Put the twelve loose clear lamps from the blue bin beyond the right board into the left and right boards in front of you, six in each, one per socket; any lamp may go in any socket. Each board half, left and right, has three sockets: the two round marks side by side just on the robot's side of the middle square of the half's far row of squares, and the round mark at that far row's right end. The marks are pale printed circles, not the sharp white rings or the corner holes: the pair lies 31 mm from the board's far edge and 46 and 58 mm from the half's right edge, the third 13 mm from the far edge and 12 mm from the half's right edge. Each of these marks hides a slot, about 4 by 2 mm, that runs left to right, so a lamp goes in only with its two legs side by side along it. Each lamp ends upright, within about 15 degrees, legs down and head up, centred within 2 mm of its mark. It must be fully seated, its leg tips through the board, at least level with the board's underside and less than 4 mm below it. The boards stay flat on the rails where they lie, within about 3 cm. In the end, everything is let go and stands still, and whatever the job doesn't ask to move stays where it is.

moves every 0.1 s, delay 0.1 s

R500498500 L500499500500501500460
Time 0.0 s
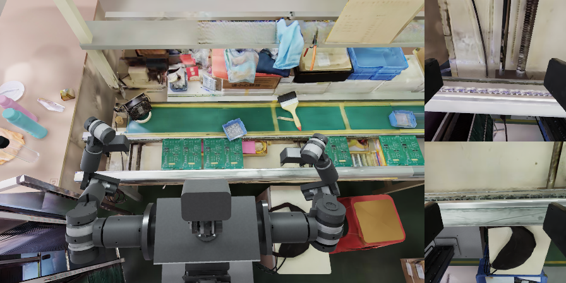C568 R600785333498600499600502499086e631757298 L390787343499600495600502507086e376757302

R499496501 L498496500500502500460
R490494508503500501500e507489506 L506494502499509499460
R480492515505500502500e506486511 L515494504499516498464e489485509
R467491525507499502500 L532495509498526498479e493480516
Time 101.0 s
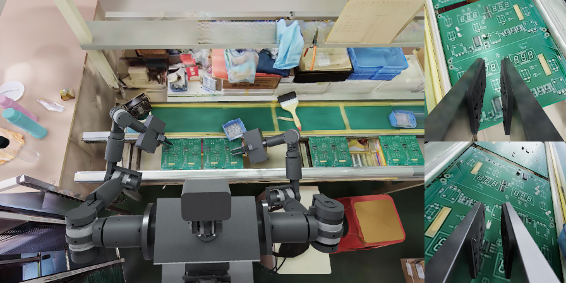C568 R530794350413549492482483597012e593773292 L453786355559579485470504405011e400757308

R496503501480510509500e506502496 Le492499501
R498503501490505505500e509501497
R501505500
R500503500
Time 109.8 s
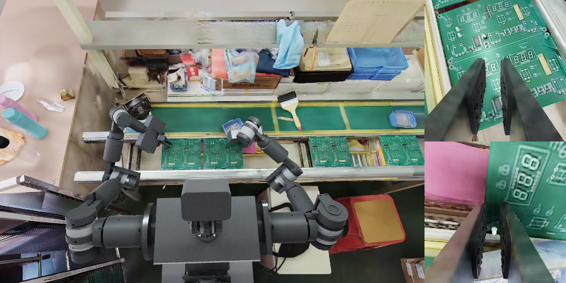C568 R542799368494599514402497479010e591752315 L453786355559579485470505405011e398757308

R501494490508468495500
R501495491512454493500
R502495491514450491500
R502495491514451489500
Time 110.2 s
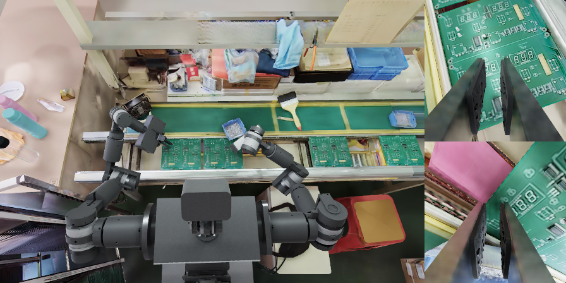C568 R542796363491596526434514426010e600753314 L453786355559579485470505405011e398757308

R501495492515452487500
R501495492516452486500
R502497496518454484500
R502498499521456482500e524501490
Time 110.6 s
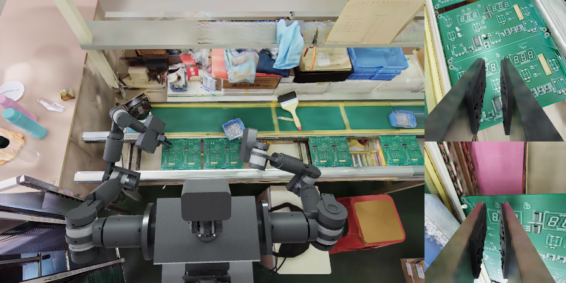C568 R542795360486591540504541409010e612752312 L453786355559579485470505405011e398757308

R501499502523459480500e520504488
R500501505525463480500
R500501508526466477500
R501501508527468475500
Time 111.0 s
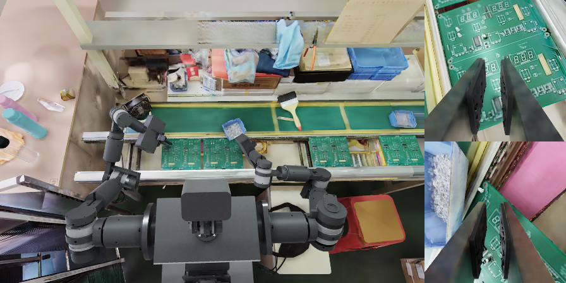C568 R542795362482576562565557449010e621752308 L453786355559579485470505405011e398757308

R500500508528470473500e515505486
R501501508528472471500e512507485
R500502507528475469500
R501501508528478468500
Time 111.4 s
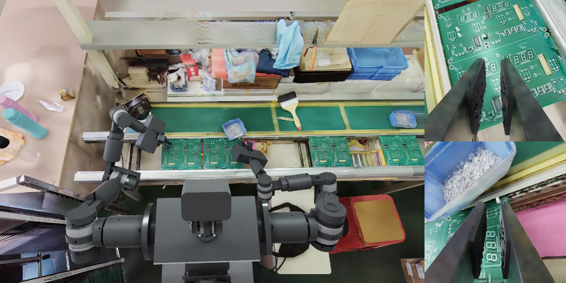C568 R541795365477553582595532506010e626753305 L453786355559579485470505405011e398757308

R499503511522485475500
R497505514516492483500e494506498
R497503510509496491500e495508496
R498502504504499497500
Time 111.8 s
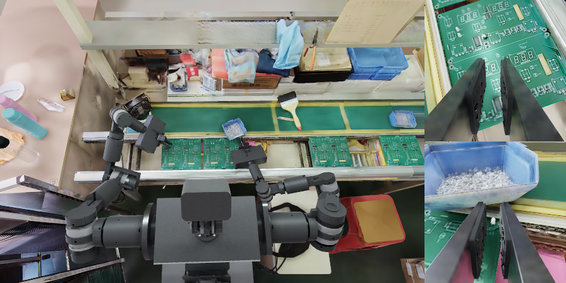C568 R541796371477537590597501525010e625753305 L453786355559579485470505405011e398757308

R500500502
hold
hold
hold
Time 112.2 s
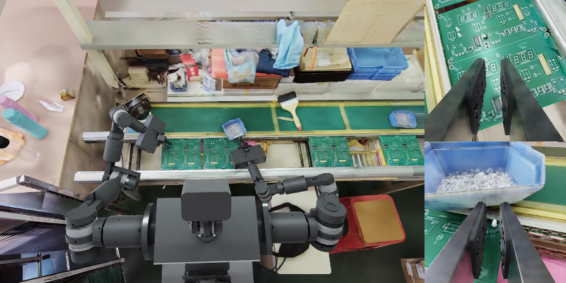C568 R541796371476536590597500525010e625754305 L453786355559579485470505405011e398757308

R499502503
R499505505
R499504506
R499502506
R499501503
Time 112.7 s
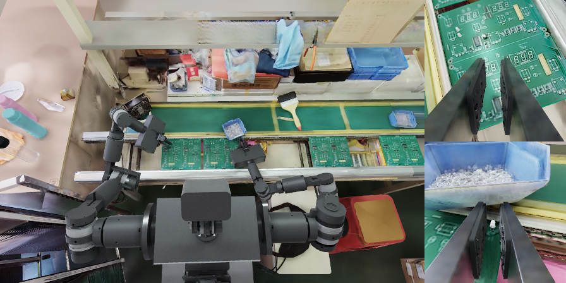C568 R540798373477536590597500525010e624754305 L453786355559579485470505405011e398757308

hold
hold
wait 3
R500500500500500500495
R500500500500500500495
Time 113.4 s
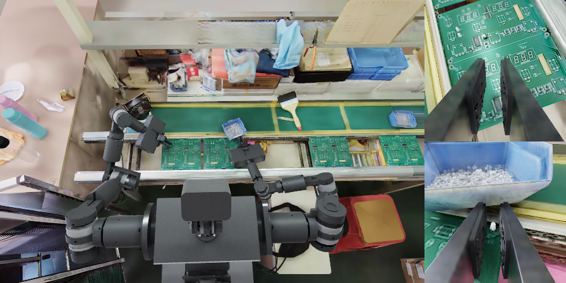C568 R540798373477536590597500525003e624754305 L453786355559579485470505405011e398757308

R500500500500500500496
hold
hold
R500500500500500500508
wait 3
R500500499
R501499497
R499495491497501506500
R497491486495502512500
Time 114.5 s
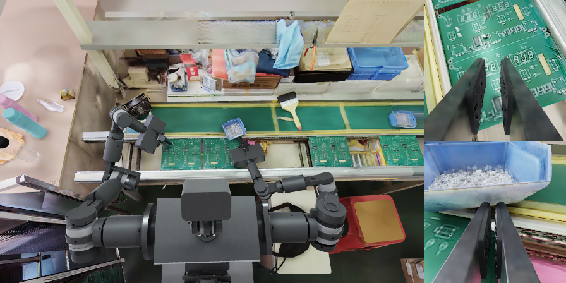C568 R540797371476536590597504525003e624754304 L453786355559579485470505405011e398757308

R489487486488508528500
R482485488481512543500
R478484488477514547500e499518477
R478484488476515547500e494522474
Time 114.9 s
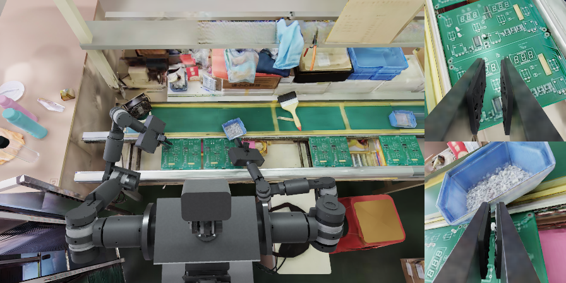C568 R534790366468544584582557501003e625758299 L453786355559579485470505405011e398757308

R476487488474517547500
R477489490473517545500
R476493491471518544500
R477497493470519544500e473525473
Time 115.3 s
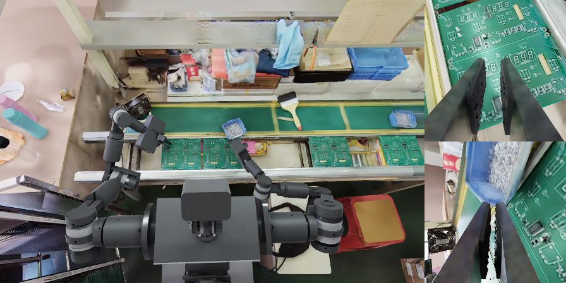C568 R524786362456552574524585454003e620766290 L453786355559579485470505405011e398757308

R476499494469520542500e466525471
R476501494466521541500
R476499495465521539500
R476500495465521538500
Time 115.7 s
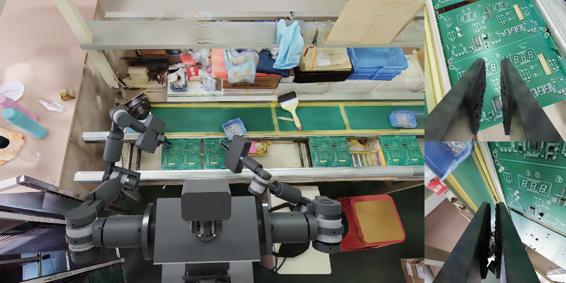C568 R514785359445556561460546421003e606774280 L453786355559579485470505405011e398757308

R475500495464522536500e453511480
R476500495462522535500e452507483
R475499494460522534500
R476499495459522532500
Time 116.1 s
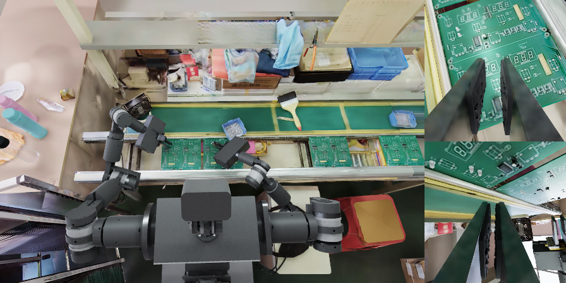C568 R505785357434558549428471437003e589777274 L453786355559579485470505405011e398757308

R475499495458522530500
R476499495457522529500e475495503
R476500496457521527500e481494507
R477502496456520525500
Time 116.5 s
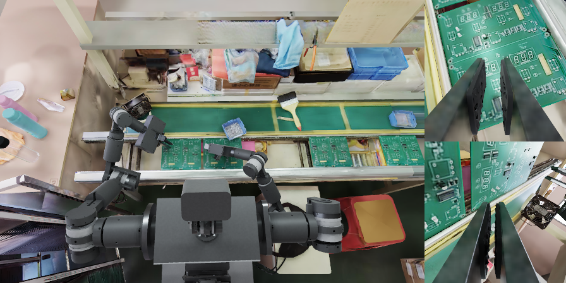C568 R495786355425556535440420499003e576776274 L453786355559579485470505405011e398757308

R476504494454520524500
R477507494453520522500e502498511
R477510495453519520500e505498513
R478512495452518519500
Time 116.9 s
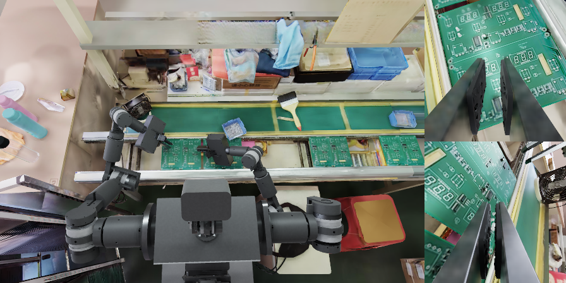C568 R485789352416550520477433570003e572774277 L453786355559579485470505405011e398757308

R478512494451517517500
R478510494452515516500e503497513
R484512496465510511500e506498511
R490514498477507506500
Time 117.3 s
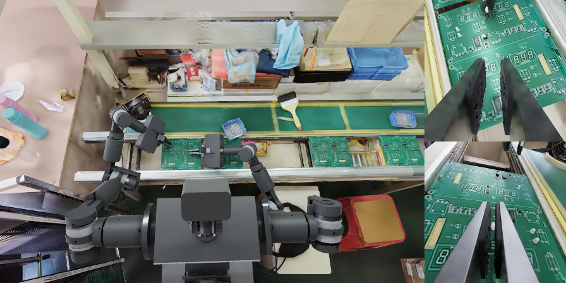C568 R477794349410542508504490599003e573773281 L453786355559579485470505405011e398757308

R495510499489503503500
R499505500e512501506
Re512501505
hold
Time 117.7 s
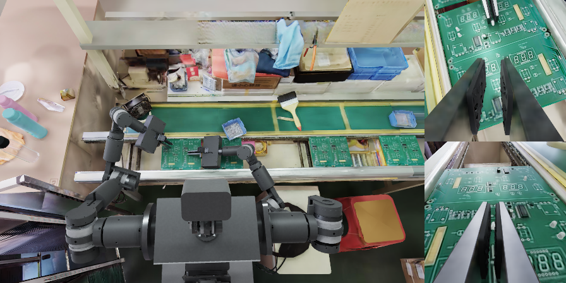C568 R476797349409541507507500600003e574773283 L453786355559579485470505405011e398757308

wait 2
R500501500
R500502500
hold
Re508500504
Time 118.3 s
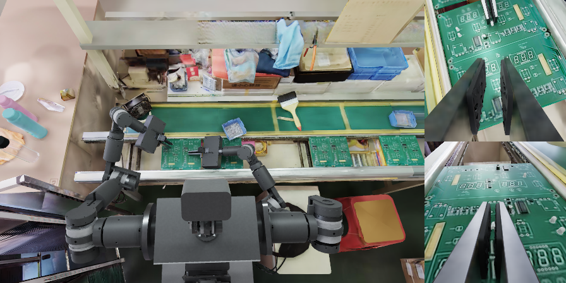C568 R476798349409541507507500600003e576773284 L453786355559579485470505405011e398757308

Re508500503
hold
hold
hold
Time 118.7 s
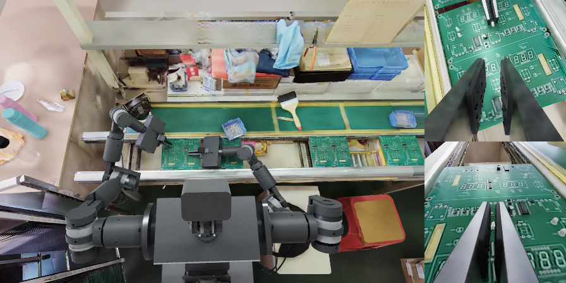C568 R475798349409540507507500600003e577773284 L453786355559579485470505405011e398757308

R500500500500500500514
R500500500500500500507
hold
hold
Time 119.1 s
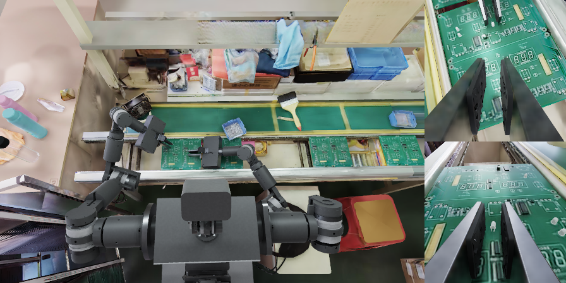C568 R475798349409540507507500600010e577773284 L453786355559579485470505405011e398757308

hold
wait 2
R500498500
R500497500
R500490500503499499500 L500499500
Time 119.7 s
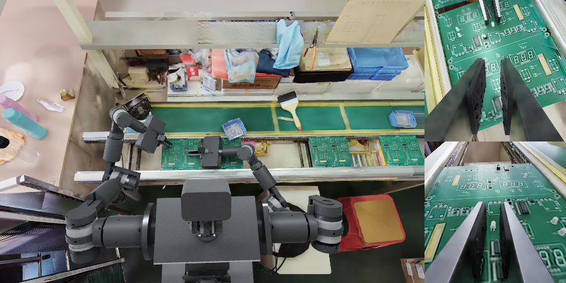C568 R475797349409541507507500600010e578773285 L453786355559579485470505405011e398757308

R500484500506498498500e517498512 L500498500499499499500
R507484504522491493500e528495521 L507498498498497495500
R516488508537484487500 L513499497498495491500
R522491511542480485490 L526508493496493485500
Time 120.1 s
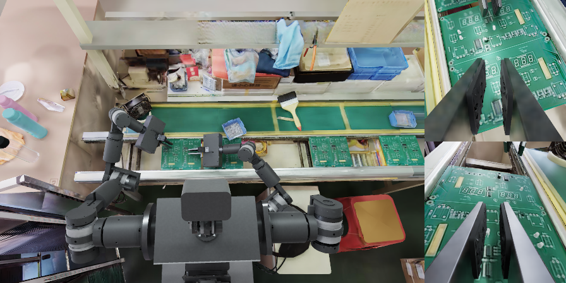C568 R478791351412547509493469595010e585771291 L455786354565575487474505403011e399760304

R524494512544477484490 L539516489494491480500e507528468
R525495513544475483500 L543519487493491479500e507528464
R525496513543474482500 L543520487492491479500
R525495514542472482509 L531515490493494483500
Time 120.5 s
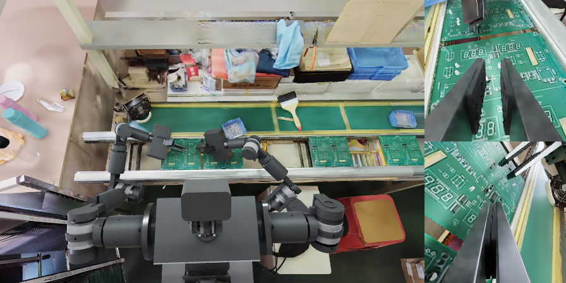C568 R488789356420559512452426547000e594765301 L472793350585551491488502401011e402769294

R525495514541471482509 L518511494495496487500
R525494514539470482506 L508507498498497494500e492505492
R526495513538468481500 L502506499e487502497
R526495513537467480500 L499503500
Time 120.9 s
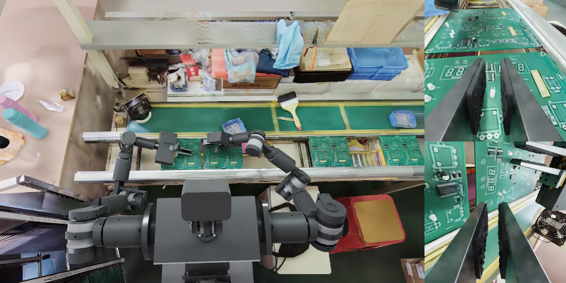C568 R498787362430570517429436471007e602756311 L478796349591541493493500400011e404773288

R525494513535466480500
R525494513533464480500
R525494513532464479500e505483512 Le491499502
R525494514531463479500e502486509 Le490499502
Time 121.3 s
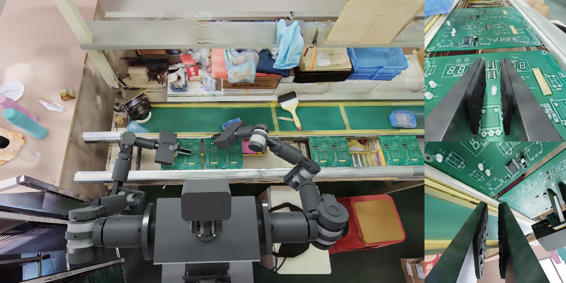C568 R509784368442579521450486414007e608746318 L478796349591541493493500400011e402773288

R524494513529462478500
R525494513527461478500
R525494513526460477500e501486508
R525494513524459477500e496491506
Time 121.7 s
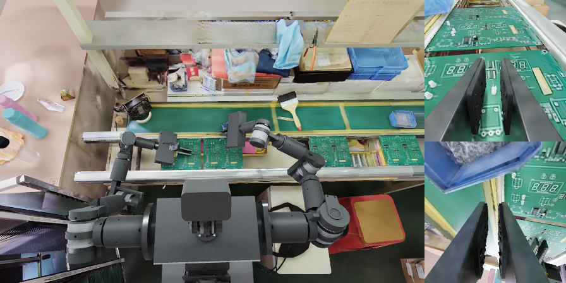C568 R519782373455586525512534407007e609738322 L477796349591541493493500400011e400772288

R523494512522459476500
R524494512521458476500 Le493499502
R525494513519457475500e498489505 Le492499502
R525496513517457475500e494495504
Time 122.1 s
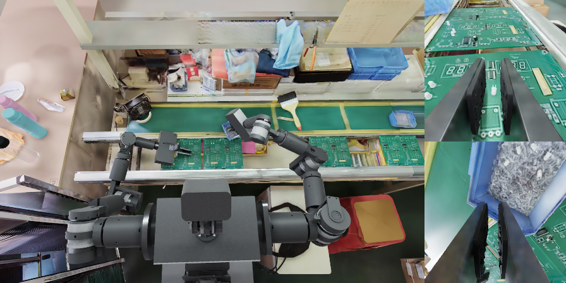C568 R530779379469590530576542451007e609732325 L477796349591541493493499400011e399772288

R522497512515457475500
R519512511513458475500
R517526510512459475500e493508498
R510522506507475484500e490518495
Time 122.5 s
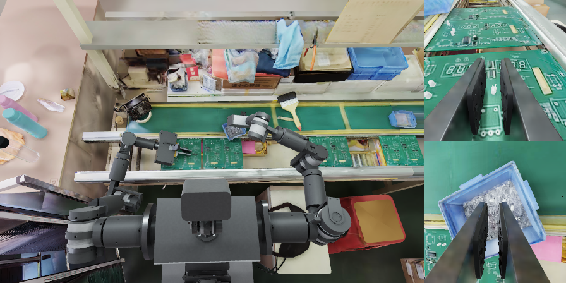C568 R538784384483592534598511518007e608730326 L477796349591541493493499400011e398772288

R502513501502491494500
R500508501501494496500
R501508501501494496500
R501507501501493496500e490516494
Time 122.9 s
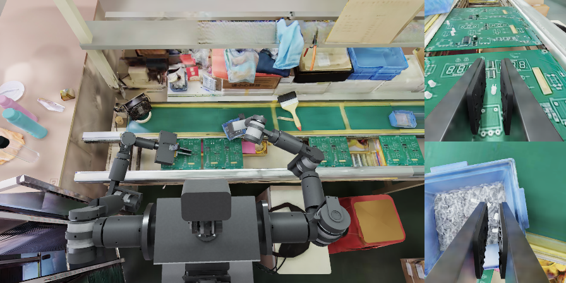C568 R539788384486593535595503530007e605735325 L477796349591541493493499400011e398772288

R502507501501492495500e488519493
R500507499500496497500 Le494499502
R499505500 Le494499502
R500503500
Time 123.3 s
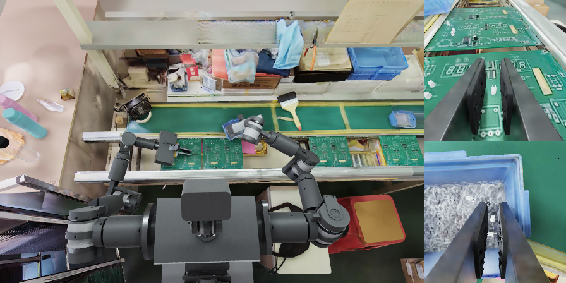C568 R539791385488593535593498536007e603739323 L477796349591541493493499400011e397772288

Re498507497
Re497506497
hold
hold
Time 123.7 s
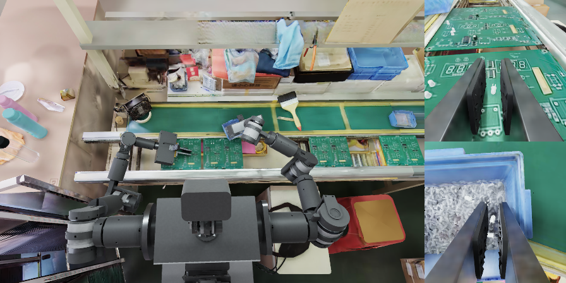C568 R539791385488593535593499536007e602741323 L477796349591541493493499400011e397772288

hold
R499501501 L499501500
R498503502 L497502501
R498505501 L498504501
R499507500e494512494 L499505500
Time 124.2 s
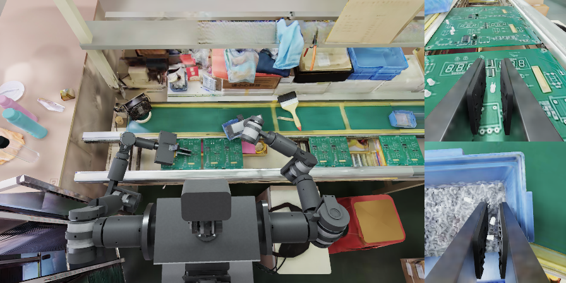C568 R539792385488593535593499536007e601741322 L477797349591541493492499400011e396772288

R500504500e494512494 L500503500
R499502499
hold
hold
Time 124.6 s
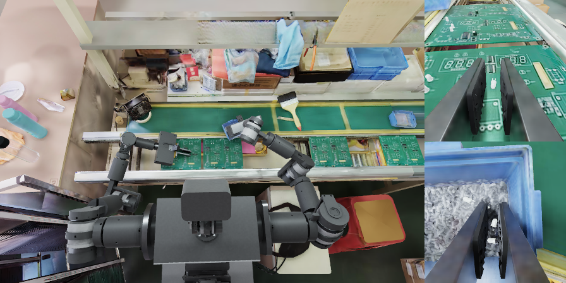C568 R539794385488593535593499536007e600744321 L477798349591541493492499400011e396772288

hold
L499501500
L498502500
hold
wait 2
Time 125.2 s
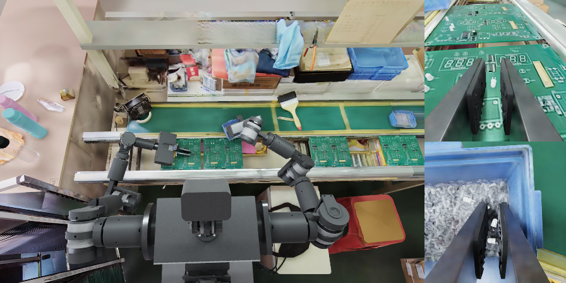C568 R539794385488593535593499536007e600744321 L477798349591541493492500400011e396772288

hold
R500500500500500500495
R500500500500500500495
hold
hold
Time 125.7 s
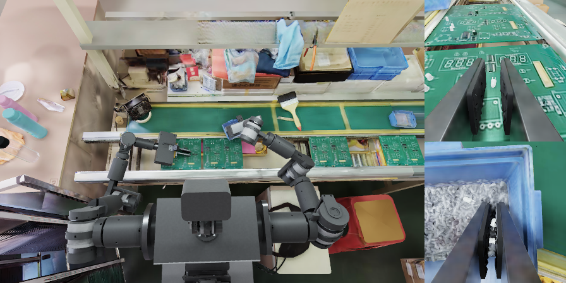C568 R539794385488593535593499536003e600744321 L477798349591541493492500400011e396772288

hold
R500500500500500500508
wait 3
L500500500500500500495
L500500500500500500495
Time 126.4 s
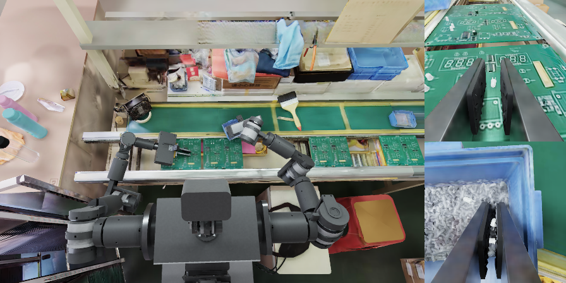C568 R539794385488593535593499536003e599744321 L477798349591541493492500400004e396772288

L500500500500500500496
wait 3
L500500500500500500508
R500499500500501500500 L500499500
R500497500500502501500 L500497500501501501500
R498488498497511502500 L501494501511505502500
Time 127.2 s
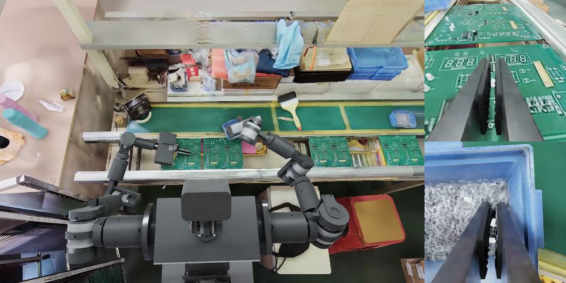C568 R539793385488593535594499535003e597743321 L477798349591541493492500400003e396772289

R496480496495519502500e475493506 L502492503521509503500
R490481478493530502500e465499501 L505491505534516505500
R487487460491539503500 L507491506543522505500
R485492450492541502500 L507490507546526505500
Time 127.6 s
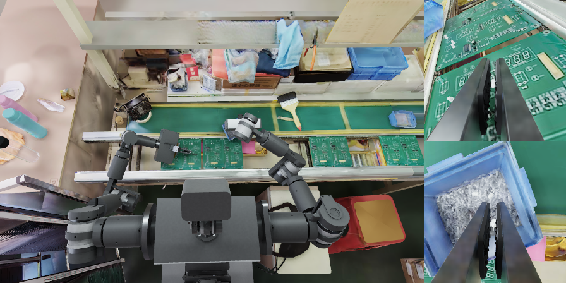C568 R536786376499596528599504490003e587743321 L478794350586550494469544416003e395770292

R487496447494542501500 L507491508546527506500
R488501452496540500500 L507491508545529507500
R489506457497538499500 L507491508544531507500
R492513471498532498500 L508493511537529513500
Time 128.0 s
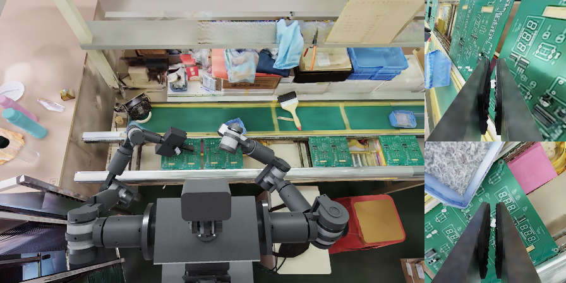C568 R532786356513598518575502434003e574746316 L481791353578563496438576482003e395764301

R496519483499526498500e490500496 L509497514531525520500
R499520493500521498500e499497501 L510503517517510527500
R500519498500516498500 L510509518505495531500
R500514500500512498500 L510510518502488531500
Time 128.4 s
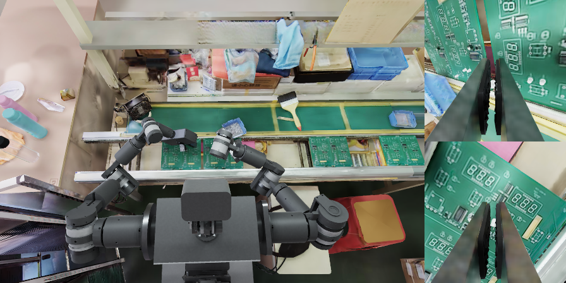C568 R531794352521597512549500413003e569747314 L484793360548588503412547510003e404751313

R500510499500508499500 L510509518501485530500
R500508500501508499500e503495504 L508508513502490524500
R500508500501509499500e503493506 L506506508504495518500
R501506501500505499500 L504506504502498510500
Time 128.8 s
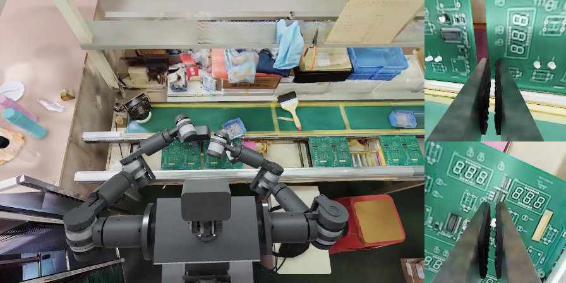C568 R531798351524597510538500407003e568746314 L487798366512599510401512495003e423738320

R500505500 L501504502
R500503500
Re503498503
hold
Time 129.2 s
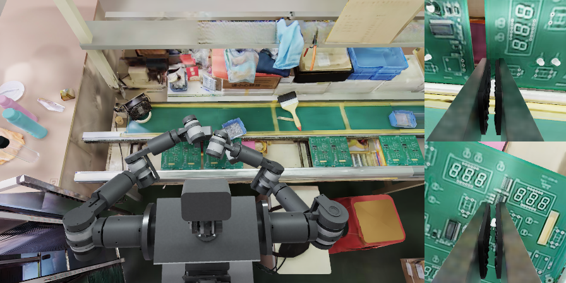C568 R531799351524597509537499407003e568745314 L488798366509599510401510496003e427735320

hold
hold
hold
L498501500
L497502500
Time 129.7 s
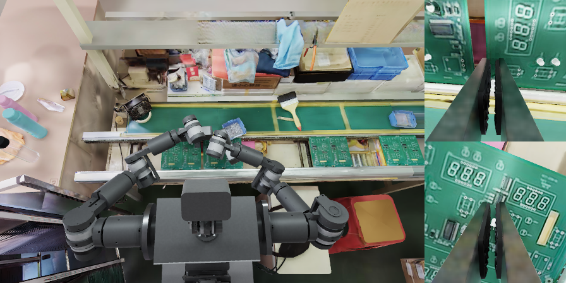C568 R531799351524597509537499407003e569745315 L488798366509599510401510495003e427735320

L498503500
L499503500
hold
hold
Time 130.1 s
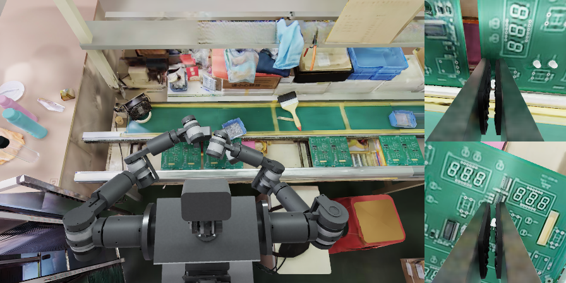C568 R531799351524597509537499407003e569745315 L487799366509599510401510495003e426736320

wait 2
L501501500
hold
L501501500
L500502500
hold
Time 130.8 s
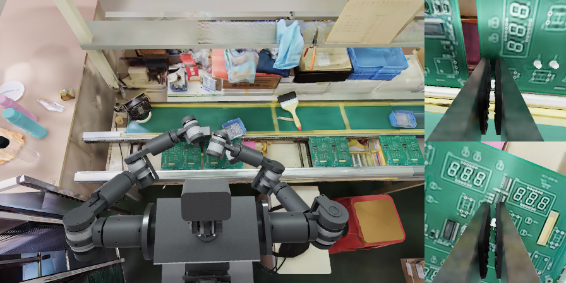C568 R531799351524597509537499407003e569745315 L487800366509599510401510495003e426736320

hold
hold
hold
L500500500500500500514
L500500500500500500508
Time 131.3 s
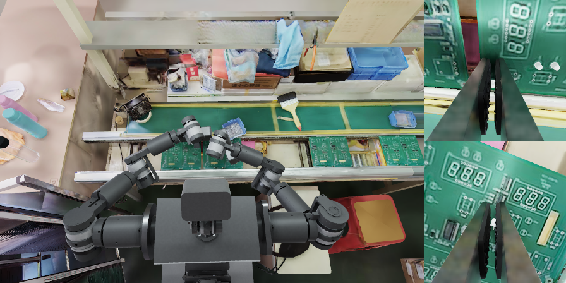C568 R531799351524597509537499407003e569745315 L487800366509599510401510495011e426736320

hold
hold
hold
hold
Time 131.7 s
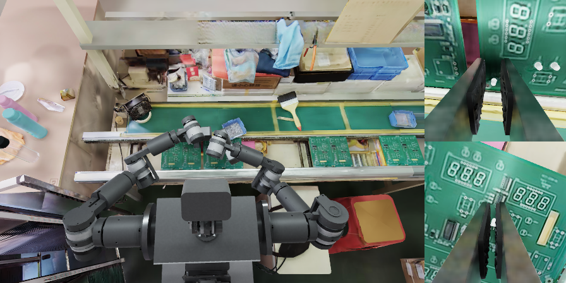C568 R531799351524597509537499407003e569745315 L487800366509599510401510495011e426736320

hold
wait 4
R499500500500500500514
R499500500500500500506
hold
